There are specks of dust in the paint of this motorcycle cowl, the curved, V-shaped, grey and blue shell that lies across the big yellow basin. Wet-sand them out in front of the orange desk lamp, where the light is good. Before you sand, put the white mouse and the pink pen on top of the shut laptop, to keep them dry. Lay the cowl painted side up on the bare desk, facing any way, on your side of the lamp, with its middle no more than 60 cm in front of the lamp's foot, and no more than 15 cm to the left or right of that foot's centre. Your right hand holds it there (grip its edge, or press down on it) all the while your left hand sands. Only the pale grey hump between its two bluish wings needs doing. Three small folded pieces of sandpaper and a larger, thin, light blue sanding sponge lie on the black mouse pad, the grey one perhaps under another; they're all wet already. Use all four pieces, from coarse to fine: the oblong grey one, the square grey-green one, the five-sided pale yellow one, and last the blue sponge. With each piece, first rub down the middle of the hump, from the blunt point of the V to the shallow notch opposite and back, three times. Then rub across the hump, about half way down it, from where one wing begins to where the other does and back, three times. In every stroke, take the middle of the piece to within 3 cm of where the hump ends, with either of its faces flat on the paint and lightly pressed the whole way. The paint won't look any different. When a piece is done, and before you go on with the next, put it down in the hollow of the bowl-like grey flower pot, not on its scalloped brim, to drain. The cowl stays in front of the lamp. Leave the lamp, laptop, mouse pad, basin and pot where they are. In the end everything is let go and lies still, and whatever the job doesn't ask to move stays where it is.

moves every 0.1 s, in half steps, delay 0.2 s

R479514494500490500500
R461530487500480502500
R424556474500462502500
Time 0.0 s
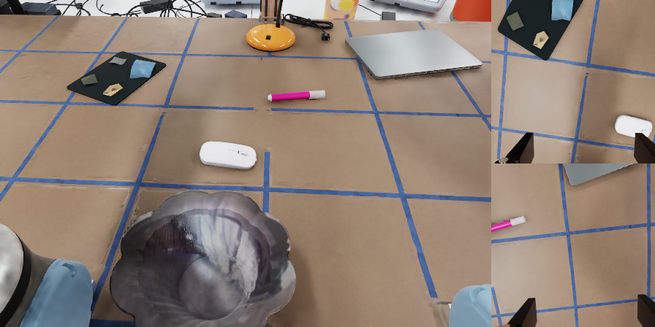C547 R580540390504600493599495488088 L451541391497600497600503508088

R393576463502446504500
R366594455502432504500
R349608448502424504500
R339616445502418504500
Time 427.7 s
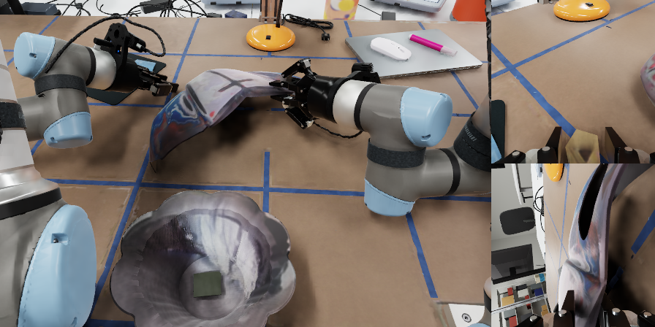C547 R517599390439534571513593466022 L458617423556557560571504429041

R500504498 L500500500502500500460
R502504498
R500504498 L500500498500500500471
R500504498 L500500498500500500471
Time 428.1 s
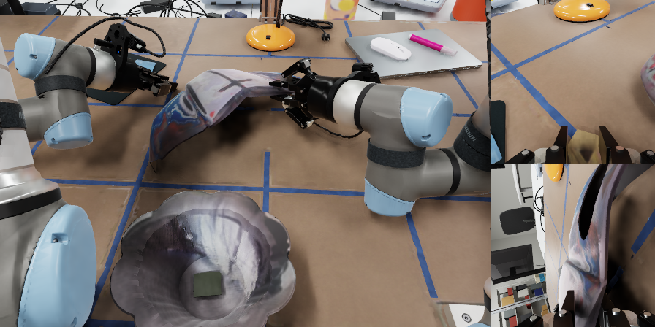C547 R517599390439534571513593466022 L458617423556557560571505429030

R500504498 L500500498498500500471
R500504498
R500504498
R500504498
R502504498
R502504498
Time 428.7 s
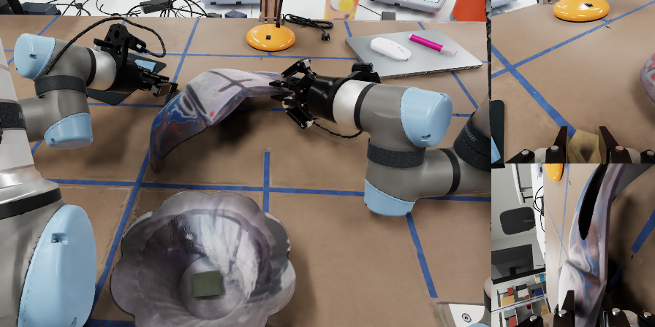C547 R517599390439534571513593466022 L458617422556557560571504429030

R500504498
R500504498
R500504498
R502504498
R500504498
R500504498
R500504498
R500504498 L502476498
R500504498 L504452496500498498490
R500504498 L516430473495484492490
R502504498 L530416449491472485490
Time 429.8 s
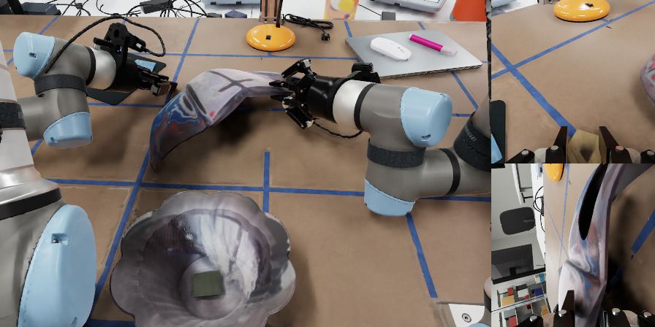C547 R517599390439534571513593466022 L458616423556557560571504429030

R502504498 L549408414484452475490
R502504498 L563404386481436467490
R500504498 L571402370477428464490
R500504498 L575404361477422462490
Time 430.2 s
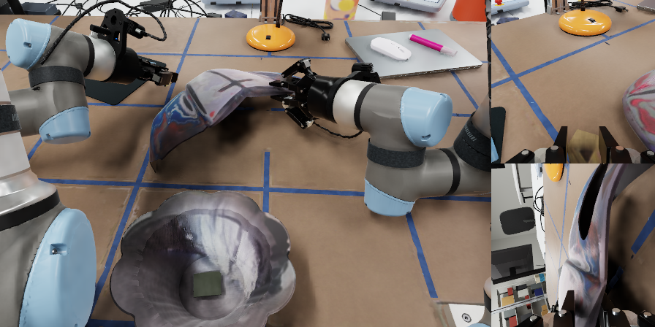C547 R517599390439534571513593466022 L461607417553557564578498437030

R500504498 L568420374479430464490
R500504498 L561436387483438469490
R500504498 L549468416488456477490
R500504498 L539494439493468483490
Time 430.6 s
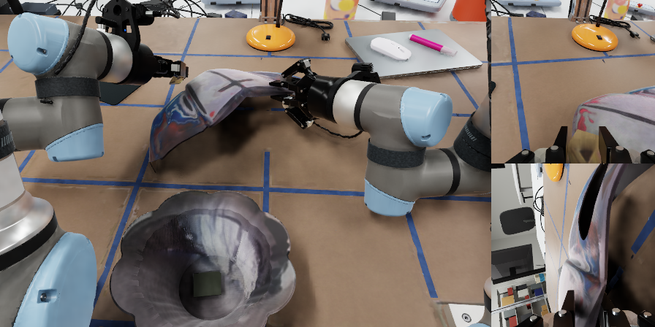C547 R517599390439534571513593466022 L470596402540556572591481464030

R500504498 L529512461495482490490
R502504498 L520522476498490494490
R502504498 L513522485498494498490
R500504498 L507516491
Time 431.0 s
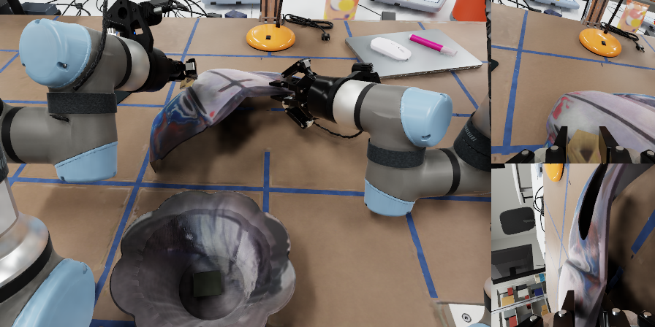C547 R517599390439534571513593466022 L475593394533556576594472479030

R500504498 L504510496
R500504498 L502506496
R500504498 L502504498
R500504498 L500504498
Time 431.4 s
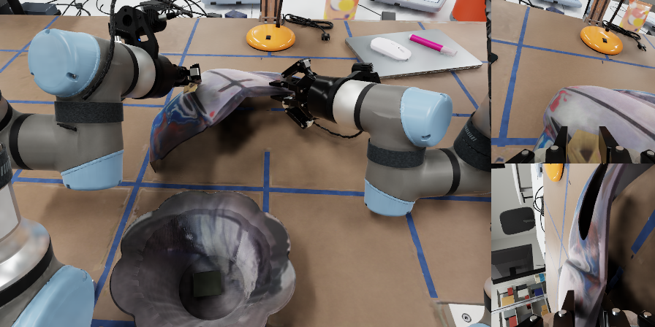C547 R517599390439534571513593466022 L476595393532556576594472481030

R500504498 L500504498
R500504498
R502504498
R500504498
R500504498 L500502500
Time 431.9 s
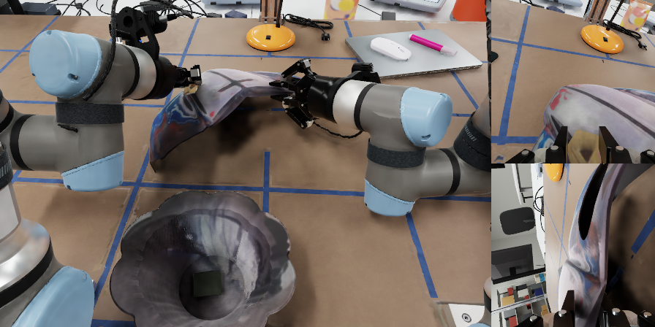C547 R517599390439534571513593466022 L476596393532556576594472482030

R500504498
R500504498 L502502500
R500504498
R500504498 L502502500
R502504498 L502502500
R500504498 L502504500
R500504498
R500504498
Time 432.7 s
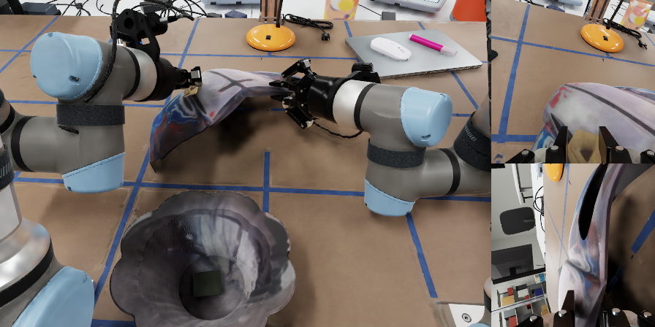C547 R517599390439534571513593466022 L476596392532557576594472482030

R500504498 L502502502
R500504498 L500502502
R502504498 L500502502
R502504498 L500504502
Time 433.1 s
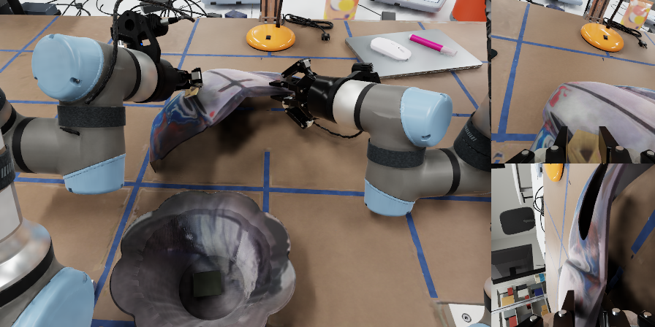C547 R517599390439534571513593466022 L476597392532557576594472482030

R500504498 L502504500
R500504498
R500504498 L502504500
R500504498 L500500500
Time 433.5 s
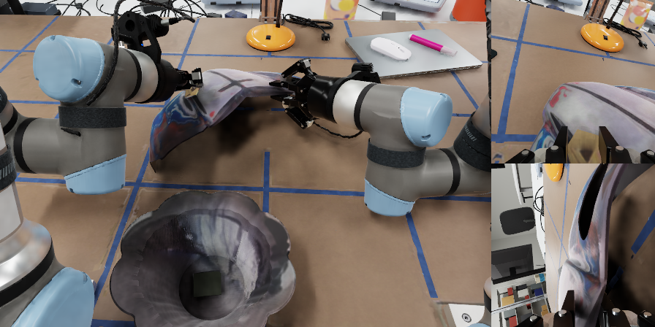C547 R517599390439534571513593466022 L476597393532556576594472482030

R500504498
R500504498 L498498498
R500504498 L498496498
R500504498 L498496498
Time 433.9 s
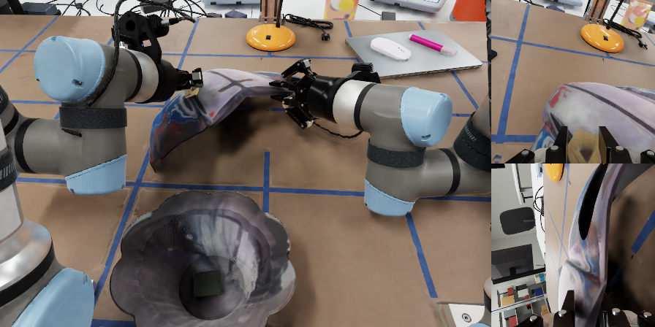C547 R517599390439534571513593466022 L477597393532556576594472482030

R500504498 L498496498
R500504498 L498496498
R500504498 L500496500
R500504498 L504498502
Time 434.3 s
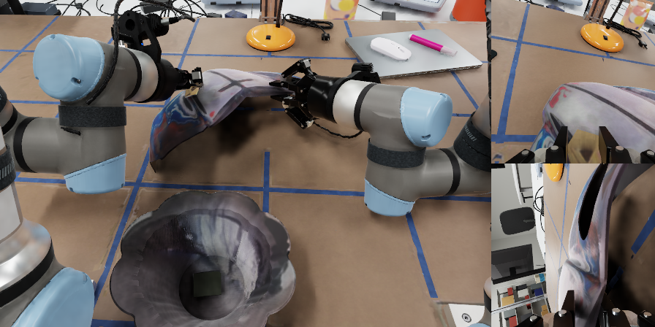C547 R517599390439534571513593466022 L476597393532556576594472482030

R502504498 L508498503
R502504498 L513500507502500502490
R500504498 L517500509
R500504498 L517500509
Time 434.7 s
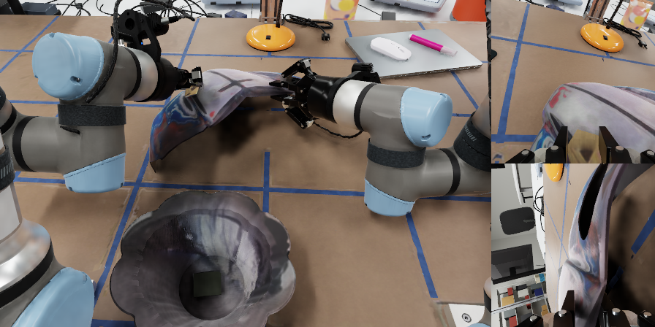C547 R517599390439534571513593466022 L477597393532557576594472482030

R500504498 L519502510
R500504498 L519502510500498502490
R500504498 L519504510
R500504498 L519504510
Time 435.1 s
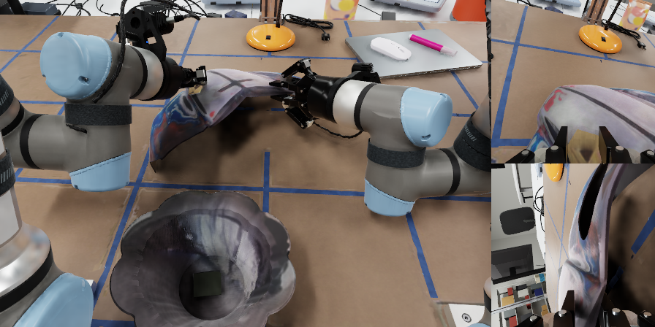C547 R517599390439534571513593466022 L478596394531556577594473481030

R502504498 L517502509498500504490
R500504498 L519502508
R500504498 L519502508
R500504498 L519502508496500504490
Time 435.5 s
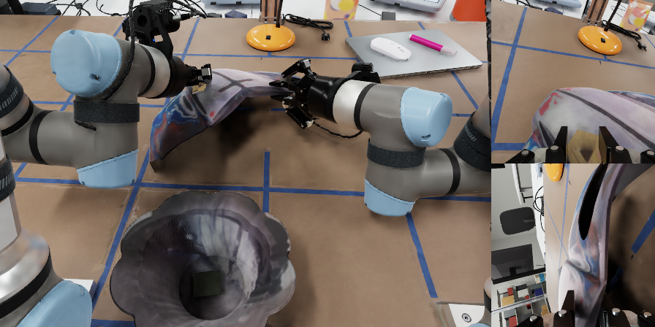C547 R517599390439534571513593466022 L480596395530556577595474482030

R500504498 L519500508
R500504498 L519500508
R500504498 L519500508496500504490
R502504498 L519500508
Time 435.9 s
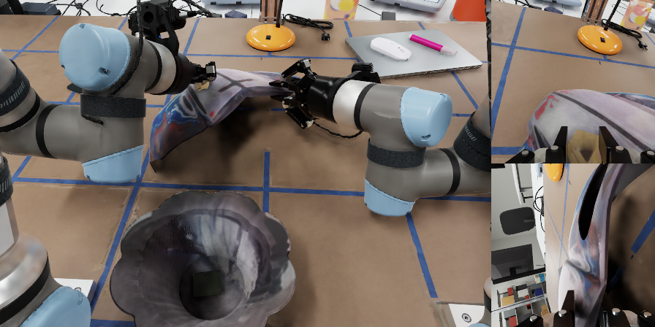C547 R517599390439534571513593466022 L482596396529557577595475483030

R502504498 L519500508
R500504498 L521498510496500504490
R500504498 L521500510497500506490
R500504498 L521500510495500506490
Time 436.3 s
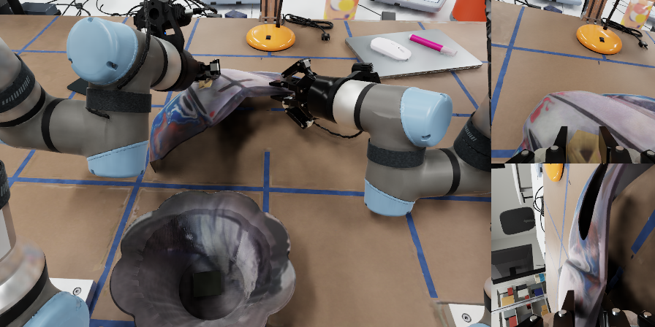C547 R517599390439534571513593466022 L483595397528558576596476483030

R500504498 L523498512495500508490
R500504498 L525500512495500508490
R500504498 L523500512493498509490
R500504498 L523498512493498511490
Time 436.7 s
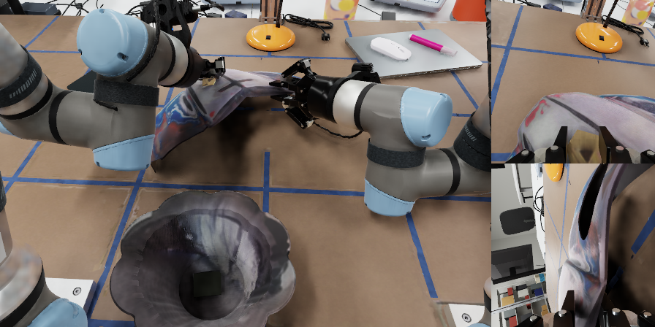C547 R517599390439534571513593466022 L485595398527560575596478483030

R500504498 L523498512491498511490
R500504498 L521498510491498513490
R500504498 L521500510491498513490
R502504498 L521500510489498513490
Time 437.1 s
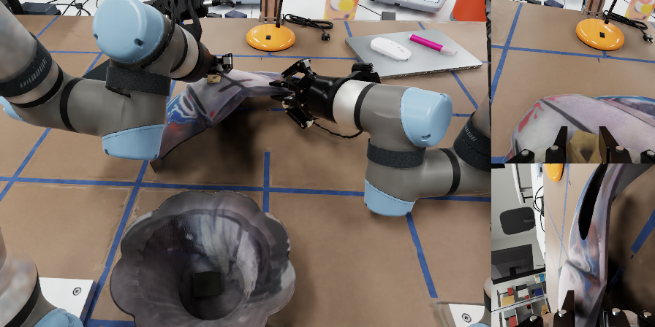C547 R517599390439534571513593466022 L488595400523563574597482485030

R500504498 L521500510489498515490
R500504498 L519500510489498515490
R500504498 L519502510489498515490
R500504498 L519502510489498515490
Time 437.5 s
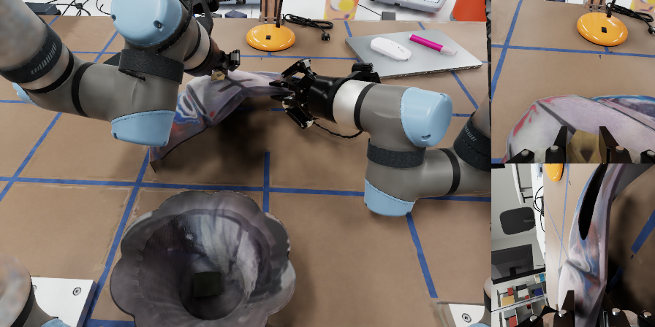C547 R517599390439534571513593466022 L490595401519568571598487487030

R500504498 L519502510489498515490
R500504498 L519504510489498515490
R500504498 L519504510489498515490
R502504498 L519506510489498515490
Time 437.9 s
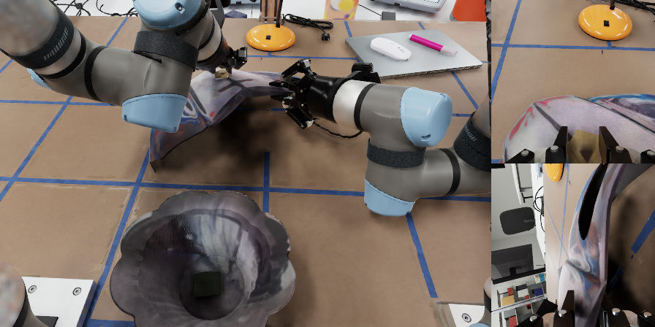C547 R517599390439534571513593466022 L492595403514572568599492488030

R502504498 L519506512487498515490
R500504498 L521508512487498515490
R500504498 L523510514487498517490
R500504498 L523510516487498517490
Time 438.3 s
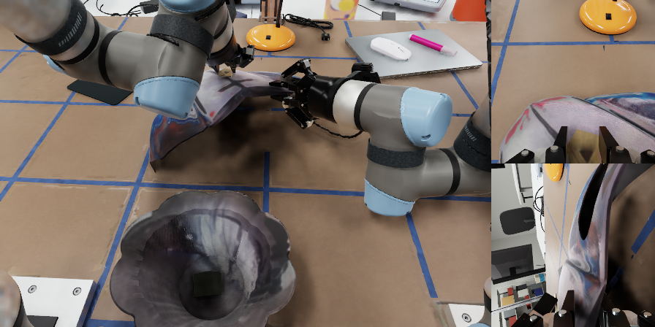C547 R517599390439534571513593466022 L494595404509576565599498489031

R500504498 L525512516487498517490
R500504498 L525512516487496517490
R500504498 L521510514491498513490
R500504498 L521512512491498513490
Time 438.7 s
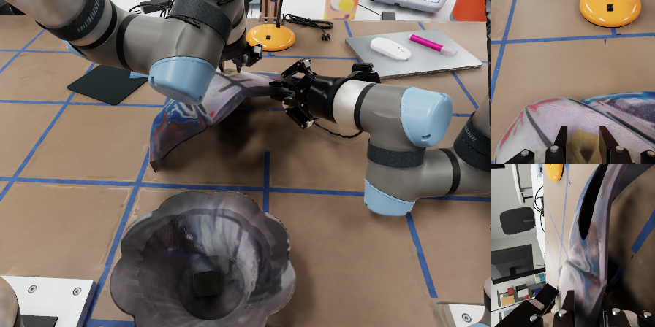C547 R517599390439534571513593466022 L496596406503579561599504490031

R502504498 L521512512491498511490
R500504498 L519514512491498511490
R500504498 L519514510493498509490
R500504498 L517514511493498509490
